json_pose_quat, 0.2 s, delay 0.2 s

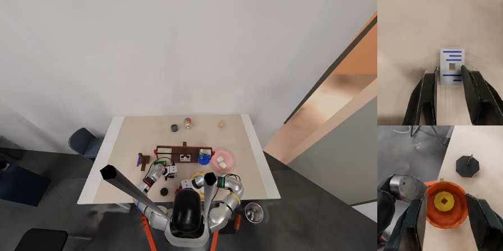R 167 52 113, -25 74 -62, 94 33 1, 38. L 298 121 12, 6 -51 -86, -99 -13 1, 23. Camera -71 -6 1077, 63 2 -78, 3 -100 0
{"right": {"position": [0.167, 0.052, 0.113], "rotation": [0.355, -0.519, -0.734, -0.256], "gripper": 0.038}, "left": {"position": [0.298, 0.121, 0.012], "rotation": [0.177, 0.724, -0.636, 0.197], "gripper": 0.023}}

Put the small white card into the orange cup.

{"right": {"position": [0.185, 0.037, 0.126], "rotation": [0.356, -0.520, -0.734, -0.254]}, "left": {"position": [0.292, 0.117, 0.037], "rotation": [0.181, 0.717, -0.646, 0.191], "gripper": 0.000}}
